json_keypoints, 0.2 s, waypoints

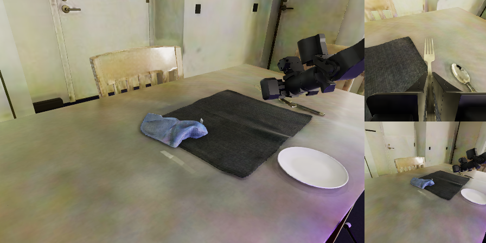R 553 -200 54, 76 -32 -57, -39 -92 0, 6. Camera 194 512 331, 66 -58 -47, -64 -77 3
{"arm": {"points": [461.6, -162.4, 122.8, 557.7, -188.1, 54.4, 547.5, -212.5, 54.3]}}

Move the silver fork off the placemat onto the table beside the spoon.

{"arm": {"points": [455.5, -167.1, 123.6, 550.3, -198.8, 56.3, 542.1, -217.1, 56.4]}}
